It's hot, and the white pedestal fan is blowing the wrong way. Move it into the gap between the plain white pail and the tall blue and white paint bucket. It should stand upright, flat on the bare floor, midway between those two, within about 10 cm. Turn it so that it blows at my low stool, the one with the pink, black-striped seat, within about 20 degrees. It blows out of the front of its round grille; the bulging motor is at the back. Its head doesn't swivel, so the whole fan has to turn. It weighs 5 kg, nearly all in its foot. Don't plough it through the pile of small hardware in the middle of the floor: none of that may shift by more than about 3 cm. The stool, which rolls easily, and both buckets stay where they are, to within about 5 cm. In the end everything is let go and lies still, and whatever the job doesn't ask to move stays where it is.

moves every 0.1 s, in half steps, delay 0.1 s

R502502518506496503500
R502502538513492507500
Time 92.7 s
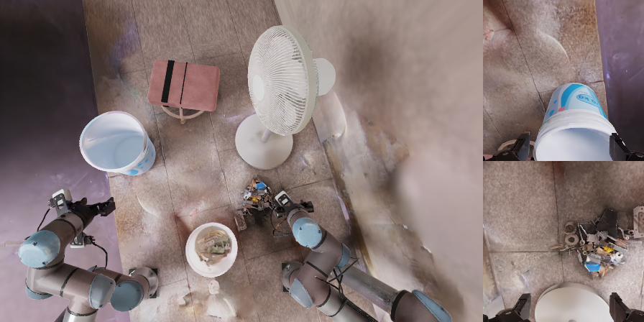C576 R572758265510594534403516483088 L390739266500588548400501499088

R506504574522486514500
R509506602530482519500
R513508637541476526500
R513510663547472529500
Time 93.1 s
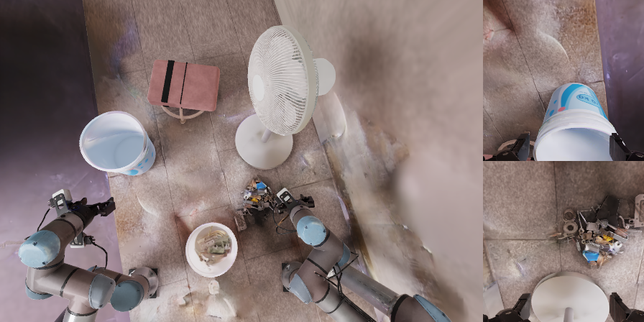C576 R572759274501590543403511479088 L390739266500588548400501499088

R516512685554468532500
R517510699558466534500
R517510711562464536500
R515510720564464537500
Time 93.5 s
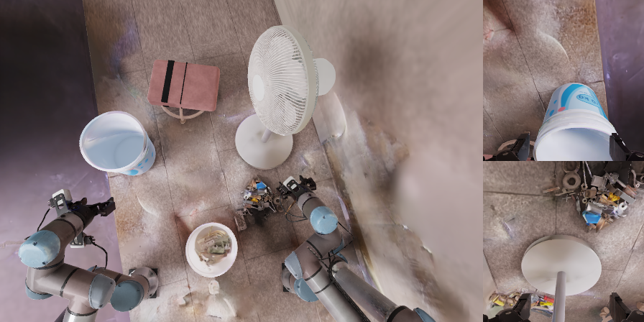C576 R572761297482578560405503467088 L390739266500588548400501499088

R508510728567462539500
R503510733571460541500
R493508716569460539500
R483506699566462537500
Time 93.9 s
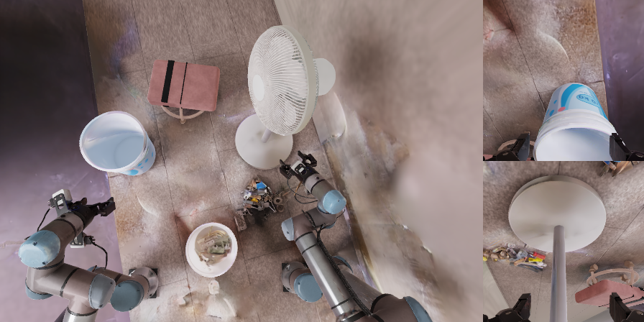C576 R572761321462558572411498455088 L390739266500588548400501499088

R479506657556468530500
R473506624547472525500
R478504581532482517500
R485504548521488510500
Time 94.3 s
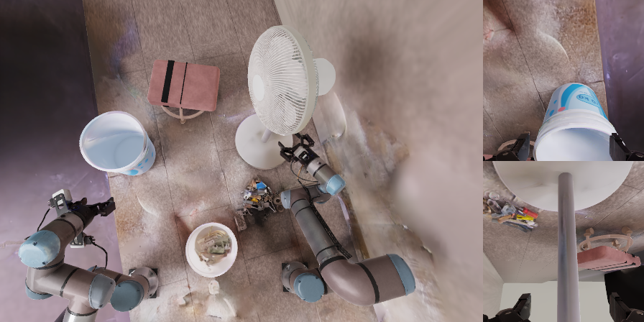C576 R569762343444531577419499441088 L390739266500588548400501499088

R491502525511494505500
R495502513506496503500
R499500506
hold
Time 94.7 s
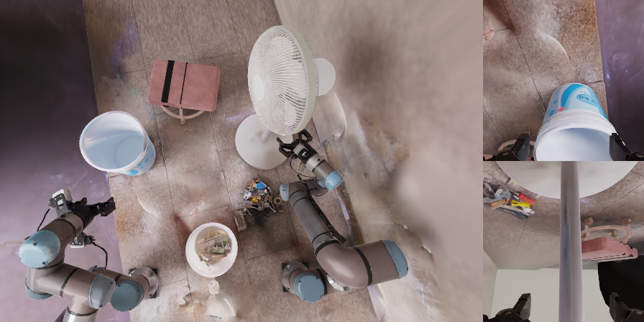C576 R568762346441526577421500439088 L390739266500588548400501499088

hold
hold
hold
hold
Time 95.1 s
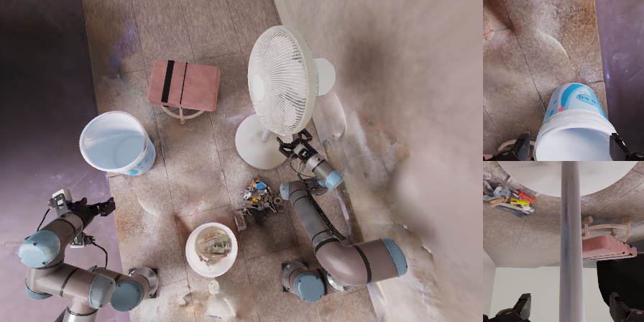C576 R568762347441525576421500439088 L390739266500588548400501499088

hold
R485500514
R471500529
R449500554
R433502573
R430502580498500500487
R432502580498500500487
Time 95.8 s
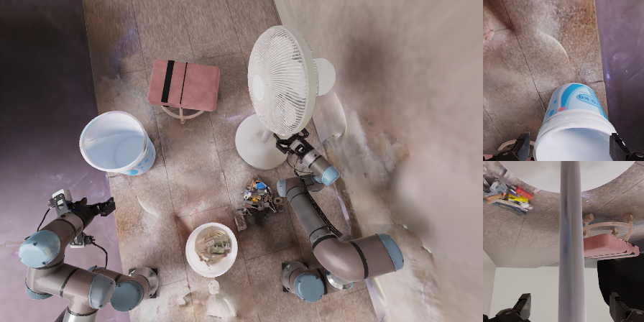C576 R563762352441525577421500439088 L390739266500588548400501499088

R443502568500500500472
R452502557500500500472
R468500538500500500471
R478500524500500498474
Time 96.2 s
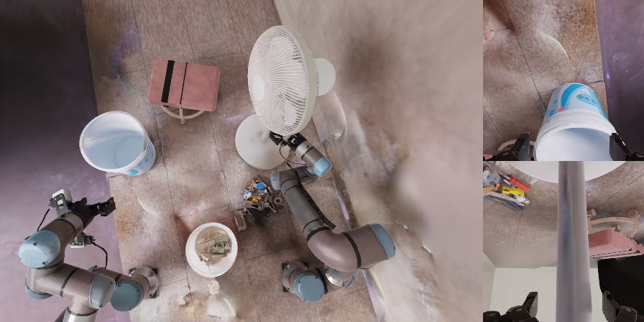C576 R556762361441525577421500439063 L390739266500588548400501499088

R487500513500500498478
R493500507500500498481
R496500502500500500484
R496498500500500500485
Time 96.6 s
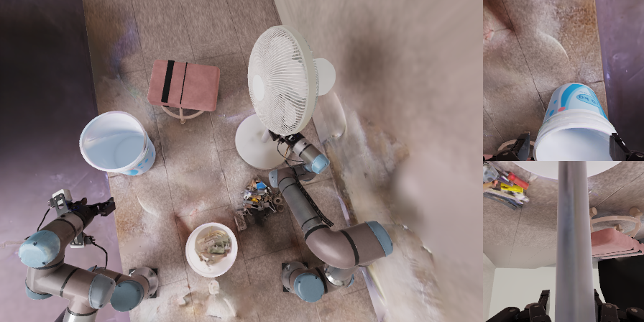C576 R555762363441526577421500439045 L390739266500588548400501499088

R498500500500500500460
R500500500500500500460
R502500500500502500464
R502500500500502500464
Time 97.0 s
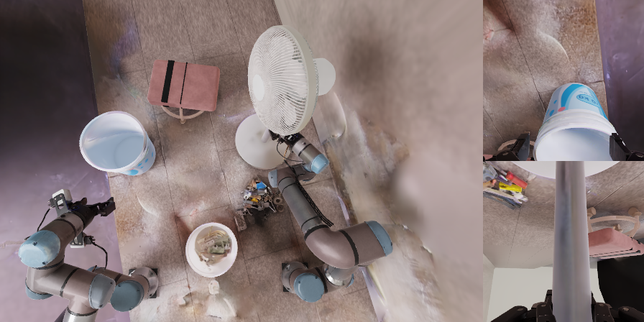C576 R554762363441526576421500439037 L390739266500588548400501499088

R502500500500502500464
hold
hold
hold
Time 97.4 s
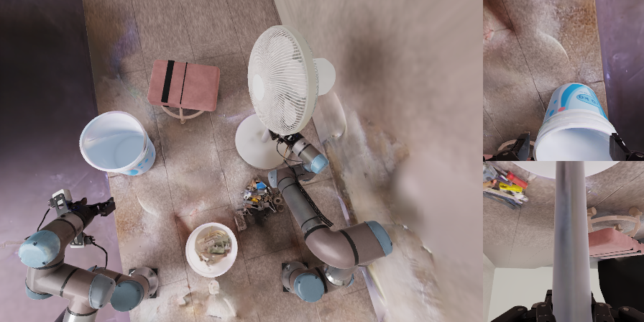C576 R554762363441526577421500439037 L390739266500588548400501499088

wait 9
R504496500
R504490500
R500490498
R496488498500502500490
R490486497500506502490
R484486498500508502490
R475484497500510502490
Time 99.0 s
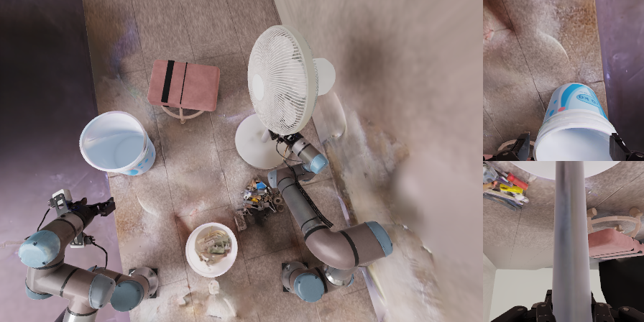C576 R554762363443527577420500441037 L390739266500588548400501499088

R469484495500512504490
R461484494500514504490
R457484493500516504490
R453482491502518502490
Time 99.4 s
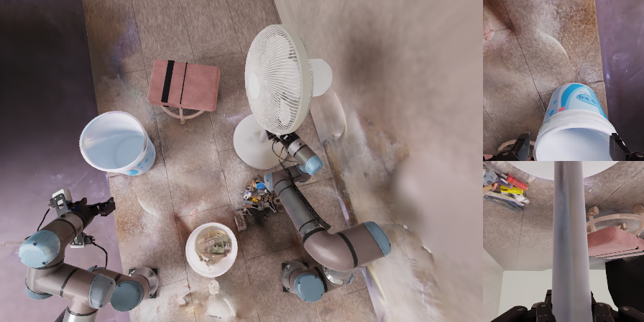C576 R551761363446527580417499444037 L390739266500588548400501499088

R457482491502516502490
R447482490502520502490
R440482486502518502490
R442480488502520502490
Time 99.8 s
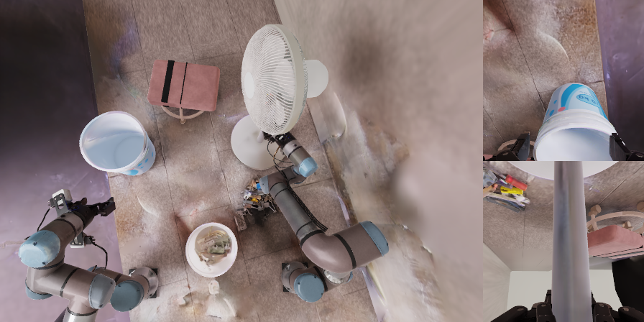C576 R548761363450527582415499448036 L390739266500588548400501499088

R432478485502524502490
R436478485502518502490
R436476483502522502490
R436476483504520502490
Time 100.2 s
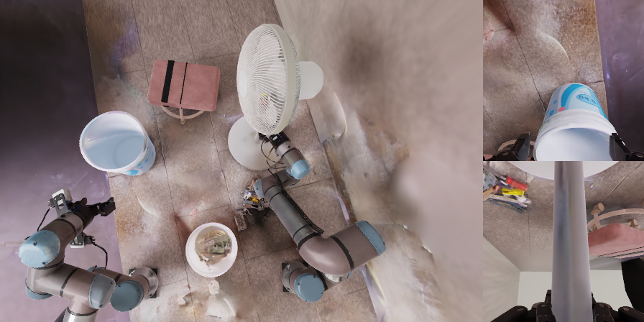C576 R544761363455528585411499454037 L390739266500588548400501499088

R432474481504524502490
R431474479504522502490
R444474484504520502490
R433474479504526500490
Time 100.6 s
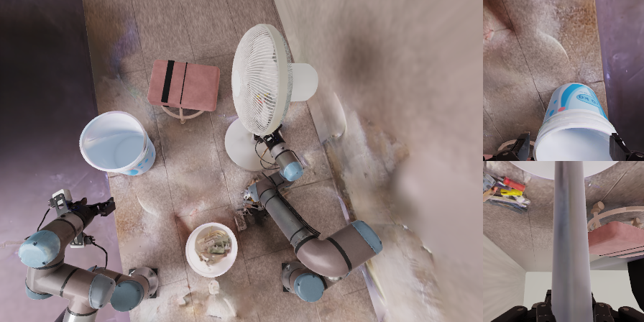C576 R539761362461528588409499459037 L390739266500588548400501499088

R431474475504522502490
R439474478504522500490
R431472475506526499490
R435474475504520502490
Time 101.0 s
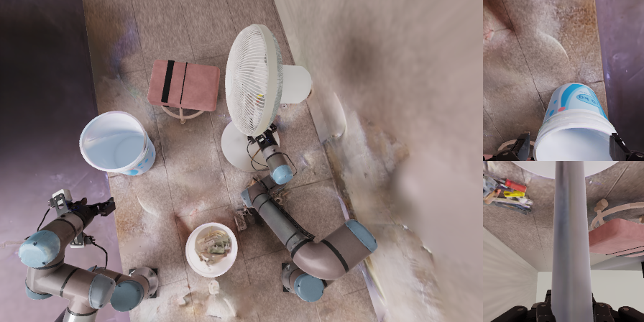C576 R532760360470528591405500469037 L390739266500588548400501499088

R447474477504518502490
R456476481504518502490
R453476479504520502490
R449476477504520502490
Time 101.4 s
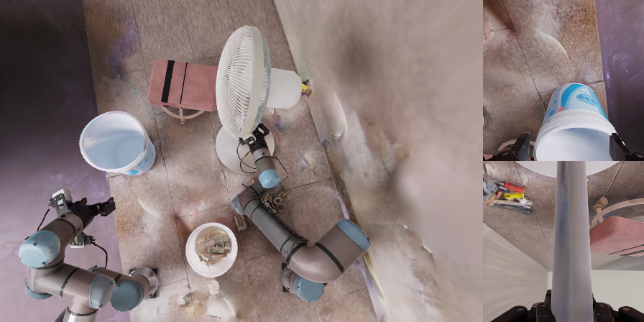C576 R528760358476528593403501475037 L390739266500588548400501499088

R455476479504516502490
R447474473504520500490
R447476471504520500490
R453478473504520500490
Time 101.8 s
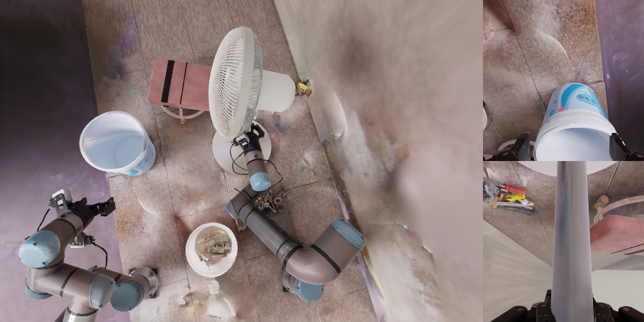C576 R523759356482528594402502481037 L390739266500588548400501499088

R455478475504520502490
R459478476504518502490
R453478471504520502490
R450478469504520502490
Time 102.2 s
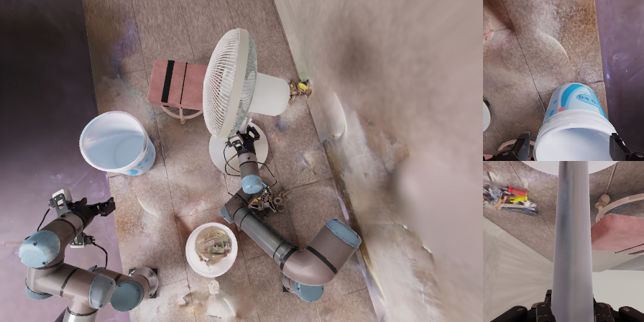C576 R519759354489527596401503488037 L390739266500588548400501499088

R455480471502520502490
R459480470502520502490
R465482476502516502490
R467482475502516502490
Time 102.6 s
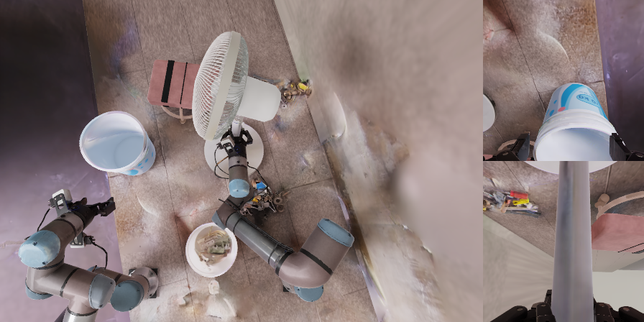C576 R513758350498527596400504497037 L390739266500588548400501499088

R467484473502516502490
R467484471504518502490
R465484470504518502490
R469484475502516502490
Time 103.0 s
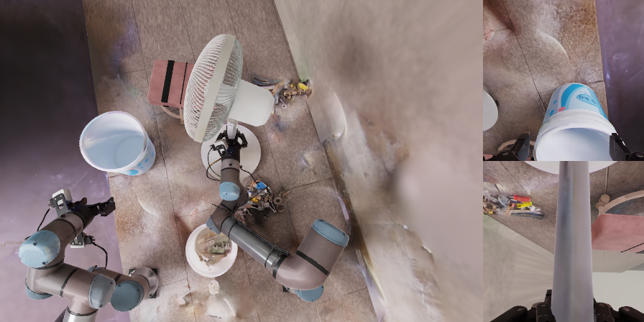C576 R509758347504527596400504503037 L390739266500588548400501499088

R469484475502514502490
R467484471502516500490
R465484470502516502490
R469484473502516502490
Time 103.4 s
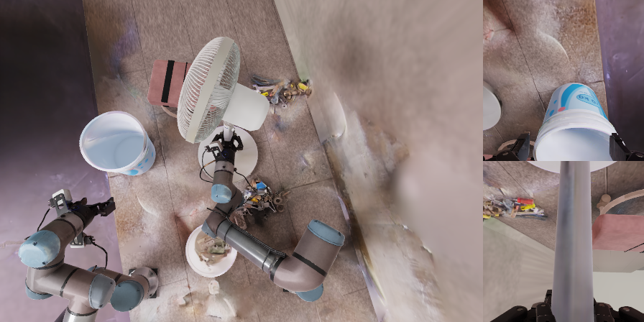C576 R506757344510527596401504509037 L390739266500588548400501499088

R473484475502514502490
R471482473502516502490
R471484475502512502490
R478484480502510502490
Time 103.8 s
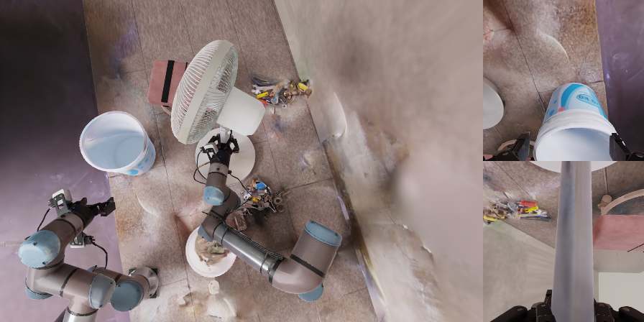C576 R503757342514527595401505514037 L390739266500588548400501499088

R482486484502510504490
R486486485502510504490
R486486485502508504490
R489486487502508504490
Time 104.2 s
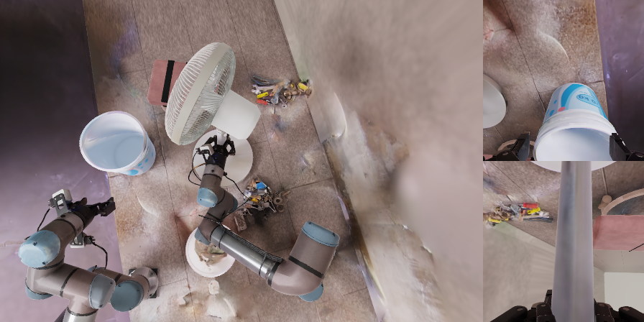C576 R501757340518527595402504518037 L390739266500588548400501499088

R489486487502506504490
R491486489502506504490
R491486489502506504490
R493486491502506504490
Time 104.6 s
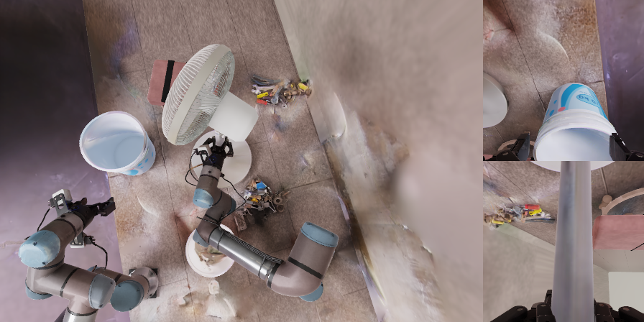C576 R499757339521527594402504521037 L390739266500588548400501499088

R493486491502504504490
R493484493502504504490
R495484492502504504490
R495484492502504504490
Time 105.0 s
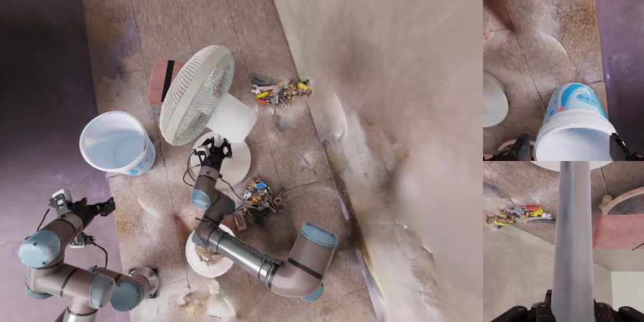C576 R498757338523527594403503523037 L390739266500588548400501499088

R495484492502504504490
R495484492502504504490
R495484492502504504490
R495484492502504504490
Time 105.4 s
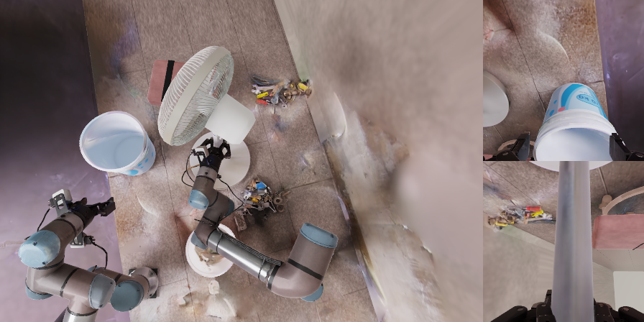C576 R498757337524527593403503524037 L390739266500588548400501499088

R495484492502504504490
R495484492502504504490
R495484494502504504490
R498484496
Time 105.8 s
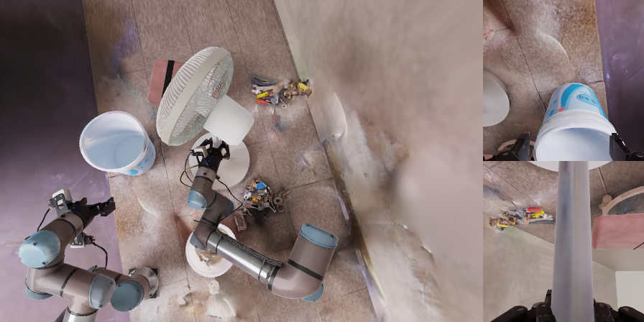C576 R497756337525527593403502525036 L390739266500588548400501499088

R500484498
R500484498
R500500500500500500490
hold
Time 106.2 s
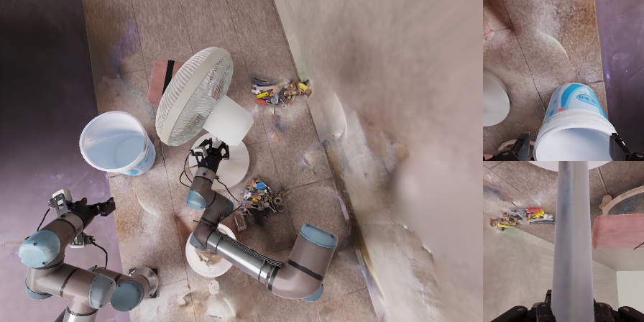C576 R497756336526527593404502526036 L390739266500588548400501499088

R502500500
hold
R504500500
R506500499
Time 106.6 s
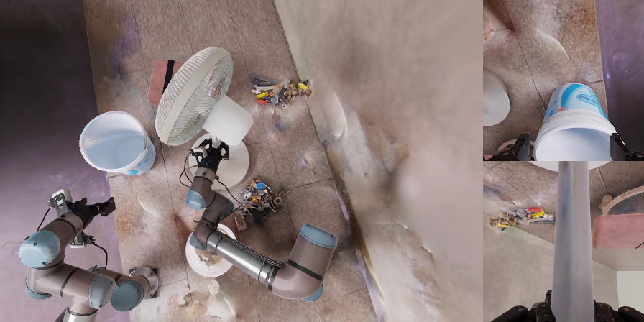C576 R497756336526527593403502526036 L390739266500588548400501499088

R506500499
R506500499
R506500499
R506500499
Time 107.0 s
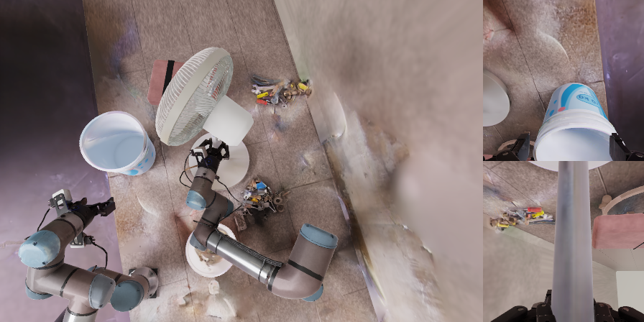C576 R497756336525527593403502526036 L390739266500588548400501499088

R506500499
R504500502
R504500502
R504500502
R504500502
R504500502500500500514
R504500502500500500505
R504500502500500500505
R504500502500500500505
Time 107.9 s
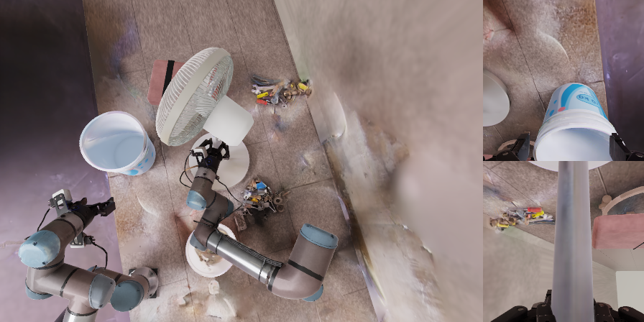C576 R497756336525527593403502525037 L390739266500588548400501499088

R504500500
hold
hold
hold
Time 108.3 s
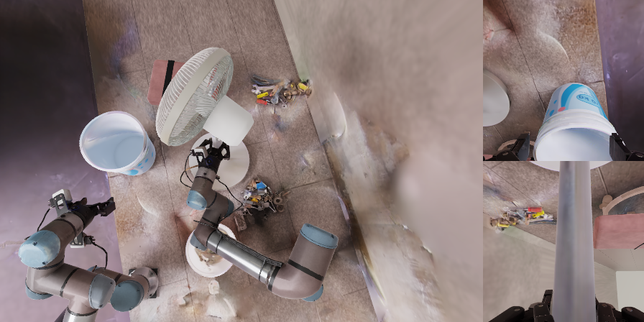C576 R497757336525527593403502526041 L390739266500588548400501499088

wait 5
R500498500500500500512
R500498500500500500512
R500498500500500500512
R500500500500502500512
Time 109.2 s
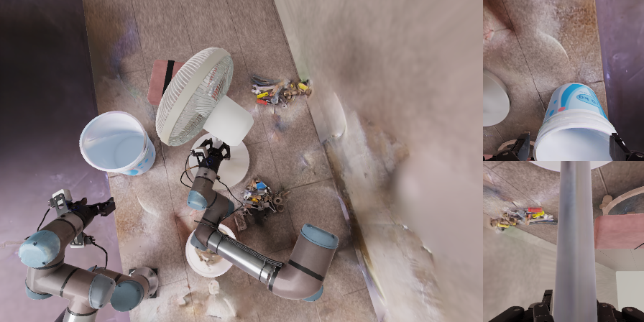C576 R498756336525527593403502526051 L390739266500588548400501499088

hold
hold
hold
hold
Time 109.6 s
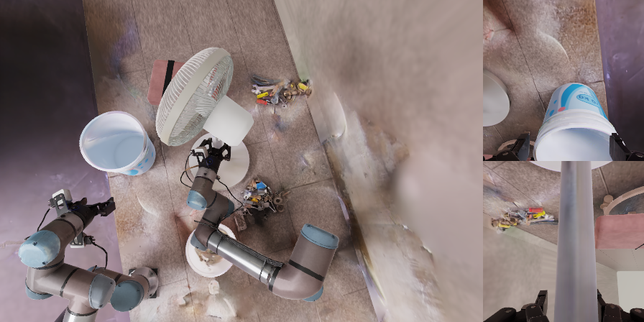C576 R498757336526527593404502526053 L390739266500588548400501499088

hold
hold
hold
hold
R500500500500498500522
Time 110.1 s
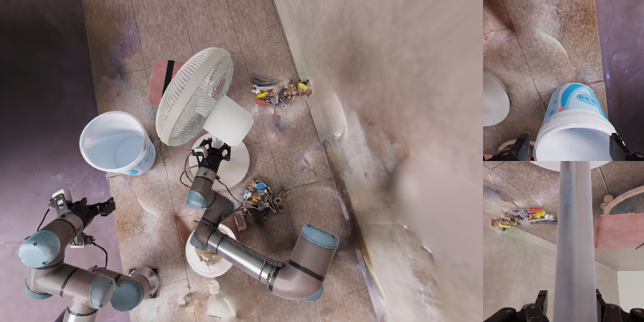C576 R498756336526527593404502526053 L390739266500588548400501499088

R500500500500498500522
R500500500500498500522
R500502500500500500522
R500502502500500500509
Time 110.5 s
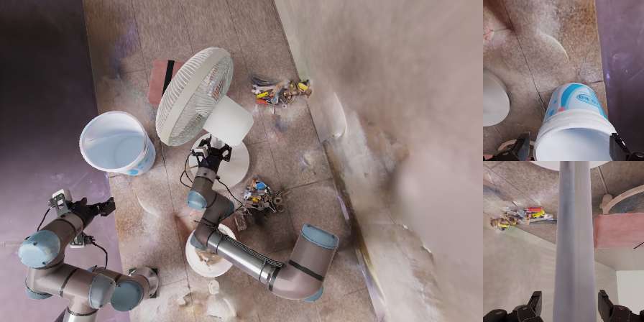C576 R497756336525527593403502526076 L390739266500588548400501499088

hold
hold
hold
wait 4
R500500498500498500513
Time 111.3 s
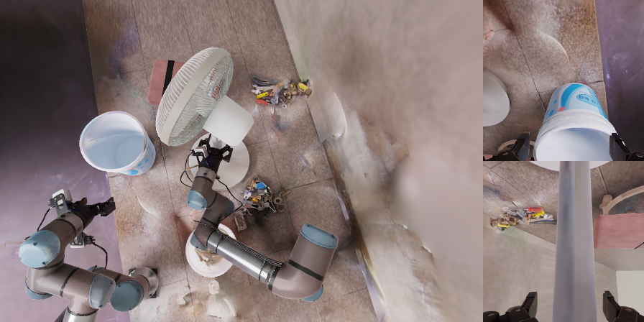C576 R497756336525527593403502526075 L390739266500588548400501499088

R498500498500494500513
R498502498500488500513
R496504496500482500513
R494506497500470500500
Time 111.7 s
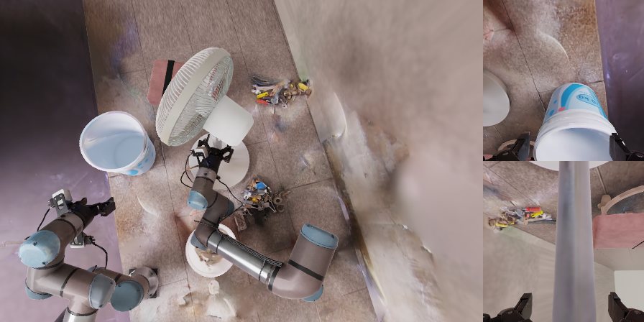C576 R497756336522527594403501523088 L390739266500588548400501499088

R491506495500460500500
R487508493500446500500
R485506492500432500500
R483504490500422502500
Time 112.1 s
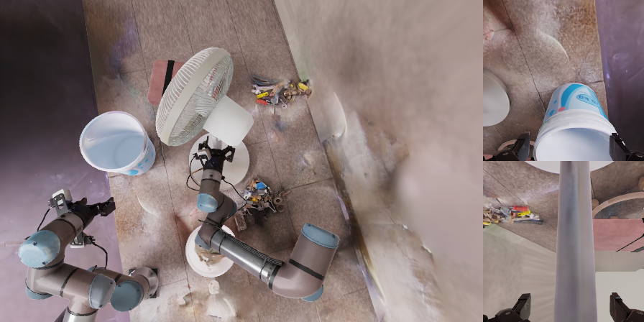C576 R496758336505528596400501505088 L390739266500588548400501499088

R481502488502416502500
R480502486502416502500
R482502484502416502500
R484502484502418502500
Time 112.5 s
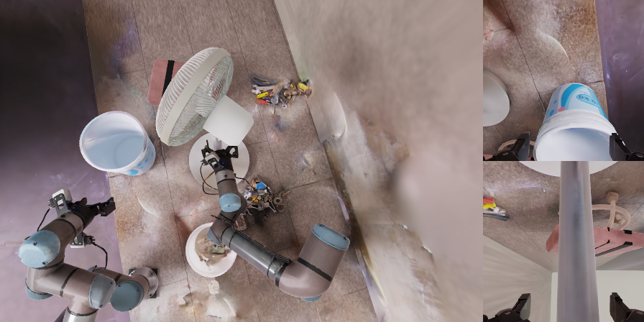C576 R494759335477528593403500475088 L390739266500588548400501499088

R486502481502420502500
R488502481502422502500
R490502481502424502500
R490504483502424502500
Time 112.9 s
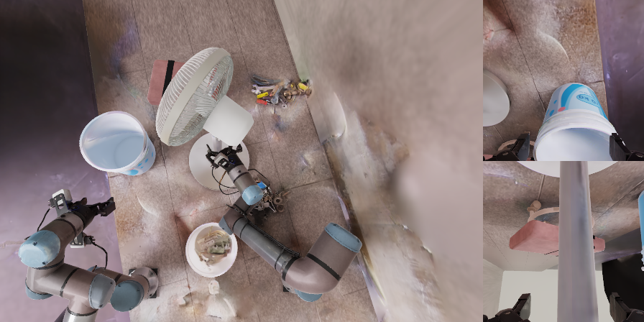C576 R491759334444527578419500441088 L390739266500588548400501499088

R492506483502424502500
R492506483502424502500
R494506483500424502500
R494508483500422502500
